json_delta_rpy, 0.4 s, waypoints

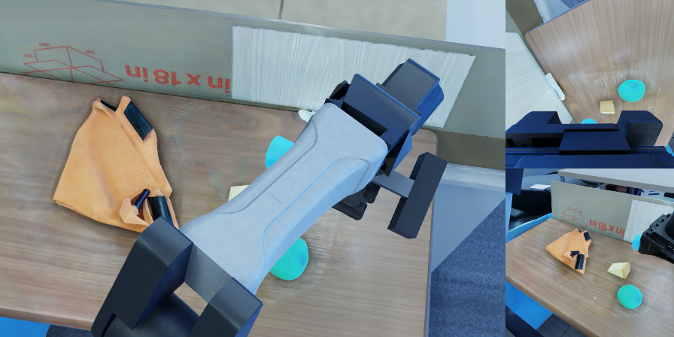R 380 -133 99, 24 15 -96, -94 28 -19, 35. Camera 43 -140 823, 40 7 -91, 17 -99 0

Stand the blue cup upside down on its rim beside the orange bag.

{"arm": {"position": {"x": 14.4, "y": 59.2, "z": -21.3}, "rotation": {"roll": -26.6, "pitch": 7.1, "yaw": 5.7}, "grip": 0.40}}
